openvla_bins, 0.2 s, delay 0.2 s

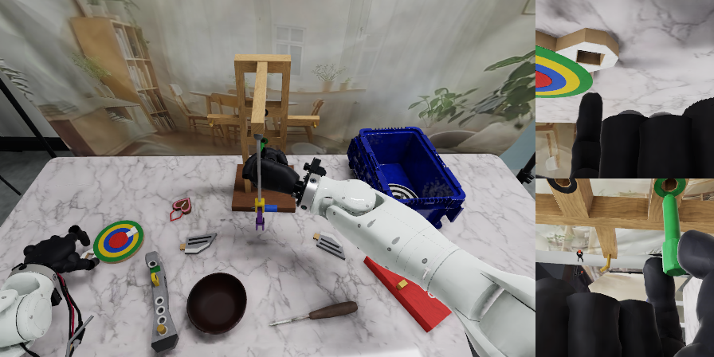R -16 -43 700, -23 -34 91, 87 35 35, 13, tips -9 -147 193, 0 -158 184, -30 -138 94, -13 -137 83, 2 -129 80. L -459 196 733, 38 35 85, -65 -56 52, 51, tips -47 135 191, -34 190 188, -29 139 86, -18 136 76, 1 131 70. Camera 708, 0 -68 -73

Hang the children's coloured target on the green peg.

129 123 129 118 127 129 0 128 128 128 128 128 128 128 128 128 128 128 128 128 128 128 128 128 128 128 128 128 145 128 128 128 128 128 128 128 128 128 128 128 128 128 128 128
